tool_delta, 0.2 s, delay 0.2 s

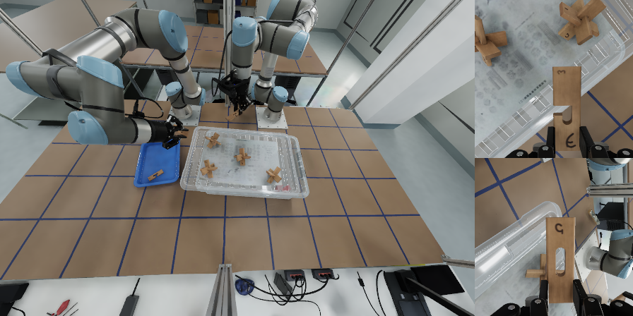R -206 468 386, 42 70 57, 30 -71 64, 28. L 33 458 534, 0 100 0, -74 0 68, 28. Camera 819, 5 87 50, 100 -6 0

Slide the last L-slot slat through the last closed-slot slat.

R376584534468508507472 L544509496500500496472
